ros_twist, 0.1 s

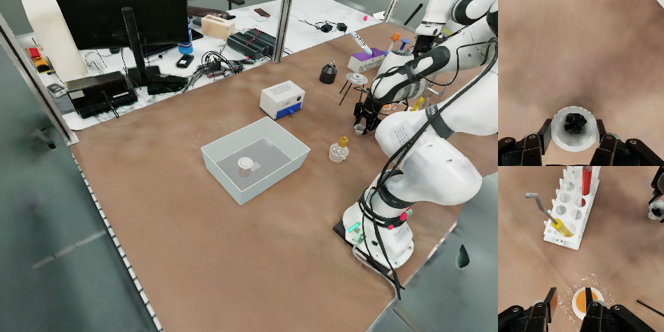R 300 -153 189, -24 20 -95, 65 76 0, 37. L 299 138 32, 0 0 -100, -97 25 0, 56. Camera -57 1133 788, 48 -45 -76, -62 -78 7

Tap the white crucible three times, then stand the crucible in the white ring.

right_twist: {linear: {x: 0.000, y: 0.000, z: 0.000}, angular: {x: 0.00, y: 0.00, z: 0.00}}
right_gripper: {position: 0.037}
left_twist: {linear: {x: 0.005, y: -0.004, z: 0.054}, angular: {x: 0.03, y: -0.03, z: -0.02}}
left_gripper: {position: 0.015}
